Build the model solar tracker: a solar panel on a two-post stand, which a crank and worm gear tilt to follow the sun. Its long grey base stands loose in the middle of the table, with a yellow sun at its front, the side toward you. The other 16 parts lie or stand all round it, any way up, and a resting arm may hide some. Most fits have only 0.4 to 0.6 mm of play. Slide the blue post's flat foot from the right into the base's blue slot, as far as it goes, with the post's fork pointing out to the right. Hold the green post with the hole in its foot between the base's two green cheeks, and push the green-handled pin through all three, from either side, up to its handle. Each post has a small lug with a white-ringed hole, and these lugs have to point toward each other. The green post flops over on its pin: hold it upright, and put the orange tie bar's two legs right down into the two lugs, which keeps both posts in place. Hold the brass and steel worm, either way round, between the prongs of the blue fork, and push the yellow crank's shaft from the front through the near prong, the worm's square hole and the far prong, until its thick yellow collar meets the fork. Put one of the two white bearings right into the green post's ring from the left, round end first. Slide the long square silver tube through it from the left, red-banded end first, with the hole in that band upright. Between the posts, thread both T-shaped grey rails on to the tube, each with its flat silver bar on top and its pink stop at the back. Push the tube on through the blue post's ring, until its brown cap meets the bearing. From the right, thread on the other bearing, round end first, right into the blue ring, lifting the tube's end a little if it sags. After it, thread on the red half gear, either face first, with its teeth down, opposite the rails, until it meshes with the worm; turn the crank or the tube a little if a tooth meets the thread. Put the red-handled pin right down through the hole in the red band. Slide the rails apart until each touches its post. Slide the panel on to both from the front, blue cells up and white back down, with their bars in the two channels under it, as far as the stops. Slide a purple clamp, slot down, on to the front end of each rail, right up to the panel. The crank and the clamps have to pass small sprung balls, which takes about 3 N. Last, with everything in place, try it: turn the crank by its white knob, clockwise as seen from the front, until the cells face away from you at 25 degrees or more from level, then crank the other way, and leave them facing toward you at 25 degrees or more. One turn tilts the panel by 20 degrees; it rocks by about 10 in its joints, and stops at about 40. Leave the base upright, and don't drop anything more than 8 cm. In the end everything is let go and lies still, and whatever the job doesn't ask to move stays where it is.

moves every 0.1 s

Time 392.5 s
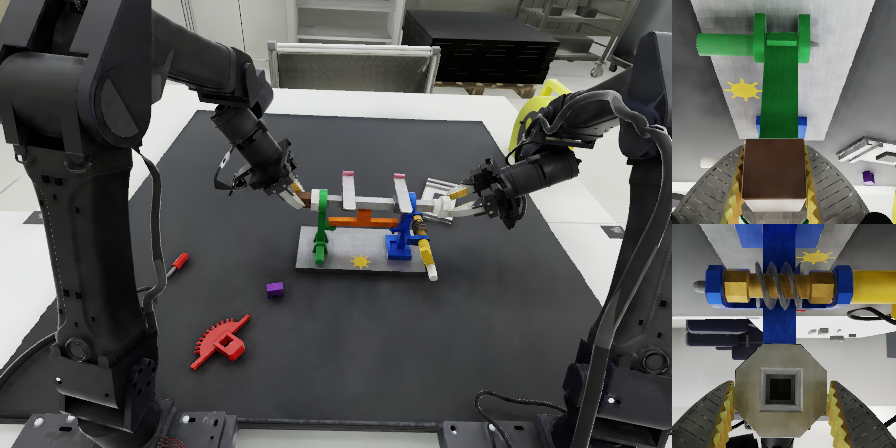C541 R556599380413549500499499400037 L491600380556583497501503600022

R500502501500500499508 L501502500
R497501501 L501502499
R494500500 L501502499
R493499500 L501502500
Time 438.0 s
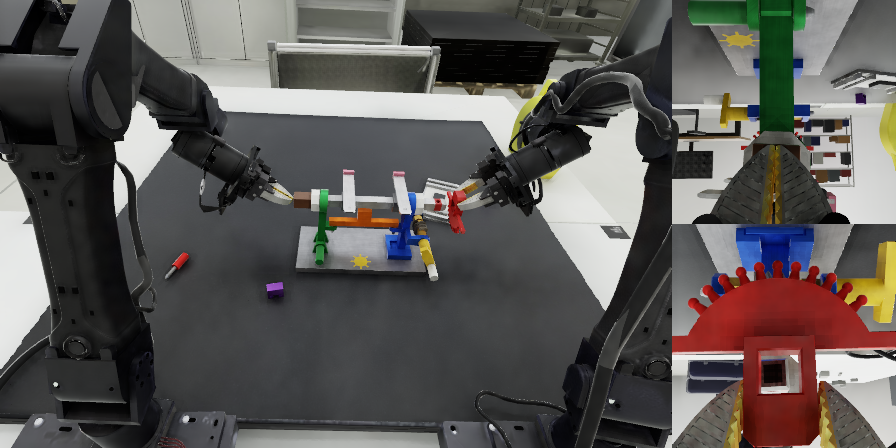C541 R559596379423564501498499400028 L485600380582558499501500600000

hold
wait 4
R499501501
R498501501501500500490
R497502501502500501490
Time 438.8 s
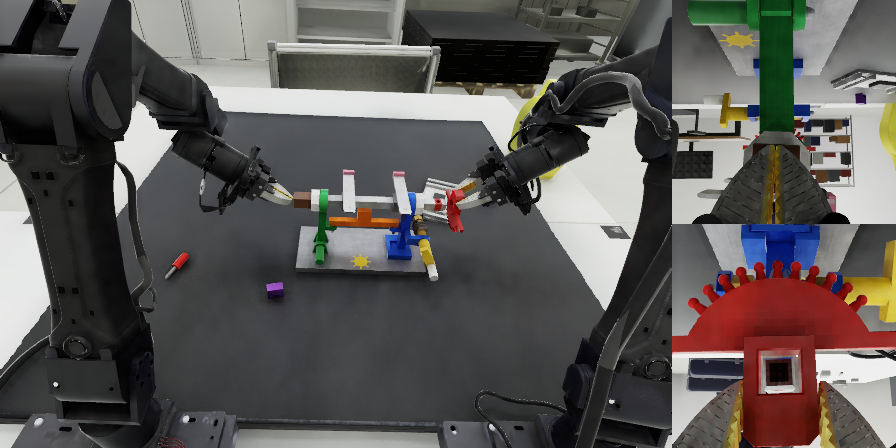C541 R559596380423564502498501400028 L485600380582558499501500600000

R496502500
R496502497501500501490
R495502496
R497501496
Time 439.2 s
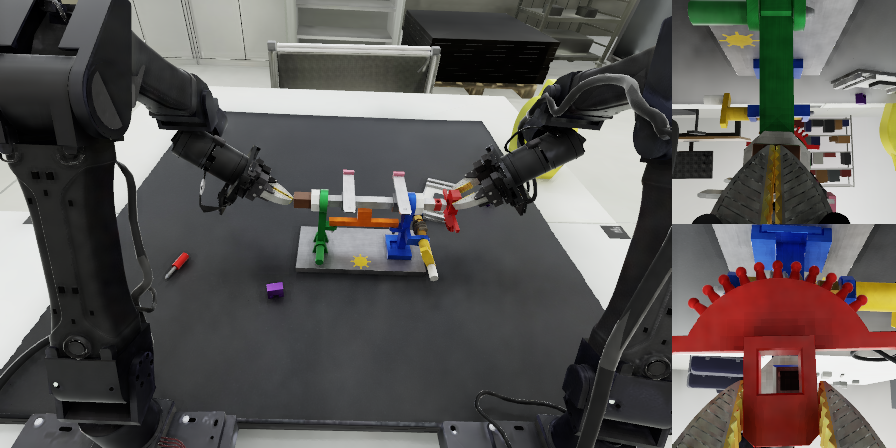C541 R558597381423564503498503400028 L485600380582558499501500600000

R498499496
R499499496
R499499496
R499499496
R499499496
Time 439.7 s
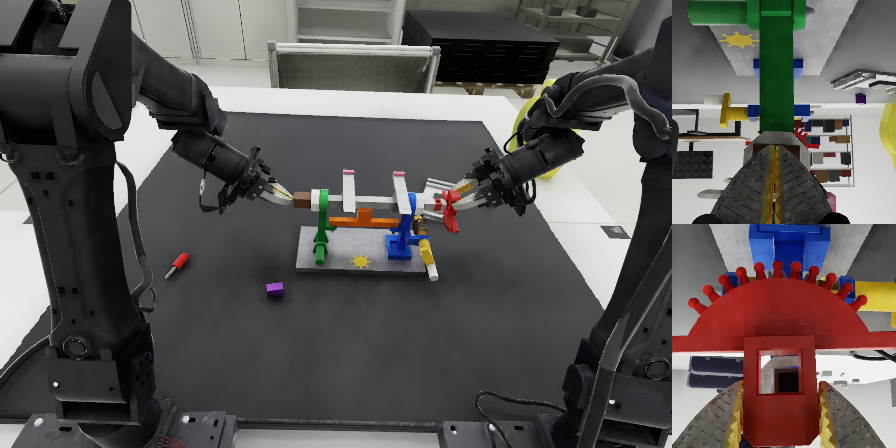C541 R557597381423563503498503400028 L485600380582558499501500600000

R499498497
R500497498
R500497499
hold
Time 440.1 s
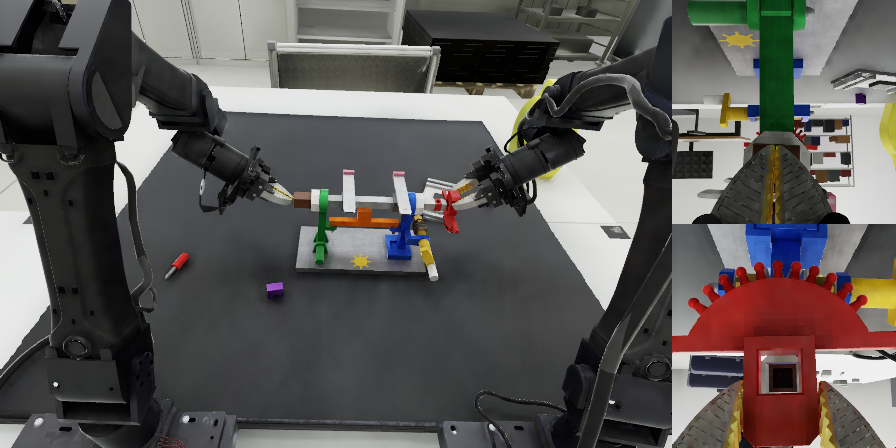C541 R557597380423563503498503400028 L485600380582558499501500600000

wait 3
R499500499
R499499499500500501490
R498499500
R497499500
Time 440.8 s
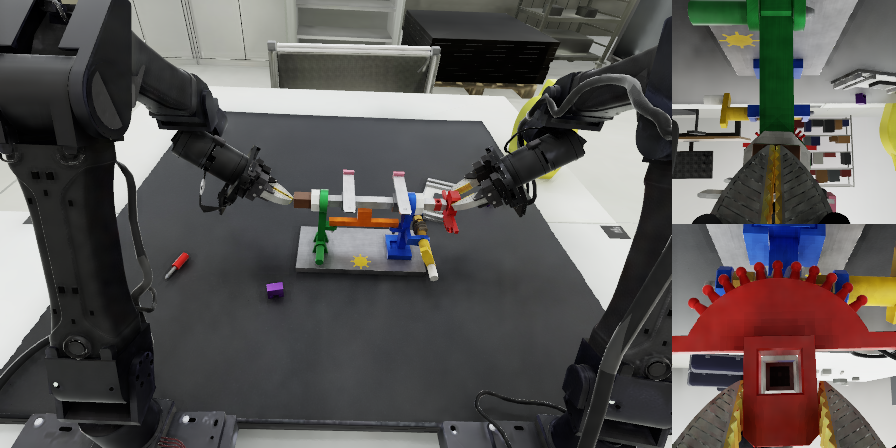C541 R557596380422563503498503400028 L485600380582558499501500600000

R495499500
R494499500
R494499500
R495499500
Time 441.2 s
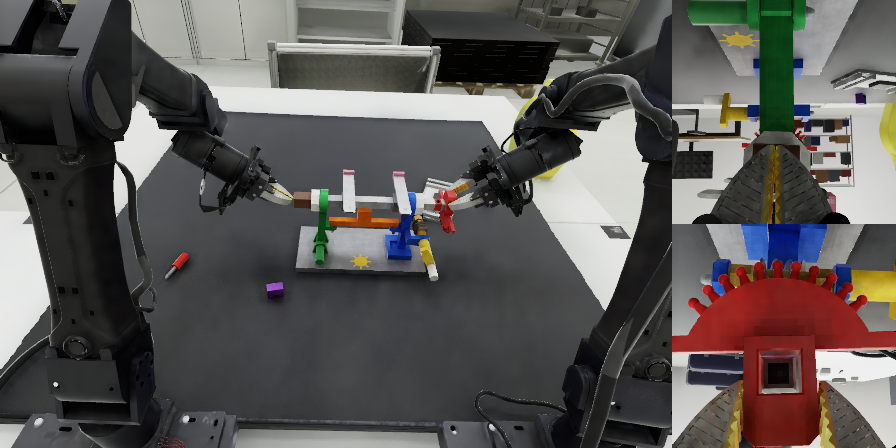C541 R555596380422563503498503400028 L485600380582558499501500600000

R497500500
R498500501
hold
hold
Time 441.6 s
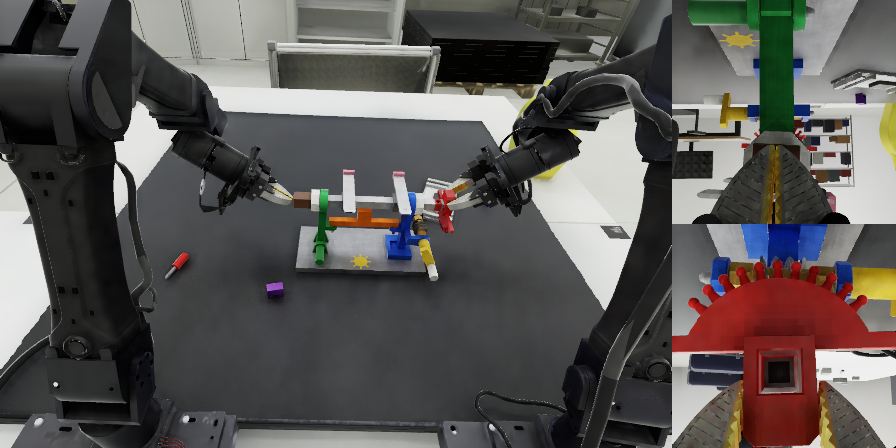C541 R555596380422563503498503400028 L485600380582558499501500600000

R497500500
R495500500
R494500500
R493500500
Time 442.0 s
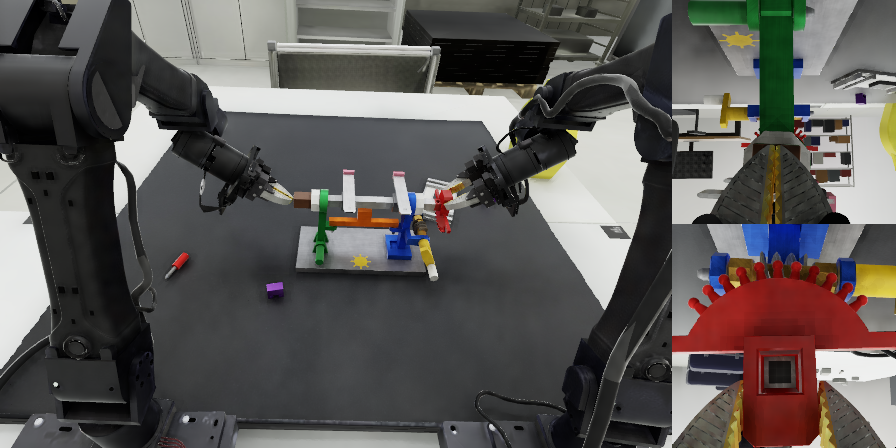C541 R553596380422563503498503400028 L485600380582558499501500600000

R492500500
R492500499
R492500499
R492500500
